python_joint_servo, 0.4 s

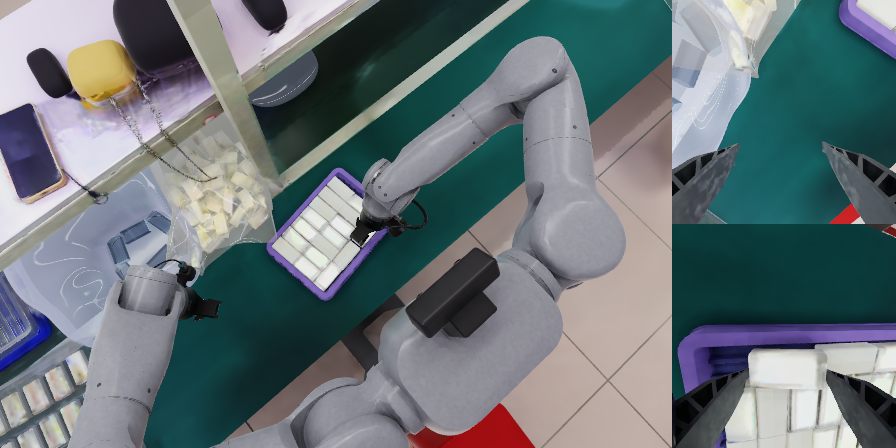R joints -7 -45 -36 -118 -37 -15 44, 249 -87 47, -3 20 -98, -18 96 20, 68. L joints -33 -29 64 -103 -66 49 -26, 348 333 132, 0 0 -100, -77 -63 0, 82. Camera 120 124 1089, 18 -15 -97, -64 -77 0
right.servo_j([-0.125, -0.782, -0.625, -2.053, -0.649, -0.263, 0.766])
right.gripper.move(0.068)
left.servo_j([-0.570, -0.500, 1.122, -1.805, -1.155, 0.847, -0.456])
left.gripper.move(0.082)

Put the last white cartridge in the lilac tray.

right.servo_j([-0.145, -0.795, -0.627, -2.027, -0.657, -0.255, 0.752])
right.gripper.move(0.083)
